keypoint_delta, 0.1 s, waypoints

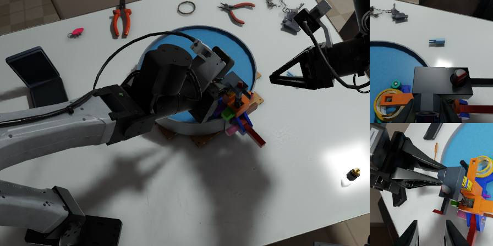R 136 506 360, -89 45 6, 36 64 68, 24. L 32 562 381, 68 52 52, 61 1 -79, 22. Camera 737, -6 88 47, 100 7 0

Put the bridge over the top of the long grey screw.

R500500500498496497501503503 L501506500490501510505501490
